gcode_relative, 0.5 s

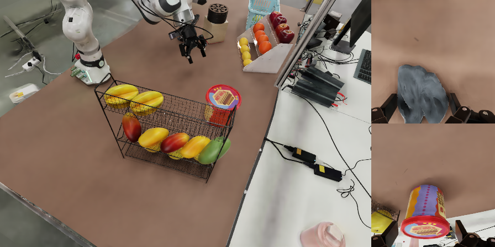R 547 -338 232, 60 -23 -77, 36 93 0, 86. L 229 122 7, 0 1 -100, 15 -99 -1, 84. Camera 855 -1143 871, -23 54 -81, 88 47 6

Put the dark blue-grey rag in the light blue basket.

T1 G91 G1 X0.0 Y0.0 Z0.0 A0.0 B0.0 C0.0 S86.6
T2 G91 G1 X-0.3 Y0.0 Z0.0 A-0.1 B0.2 C-0.2 S35.3
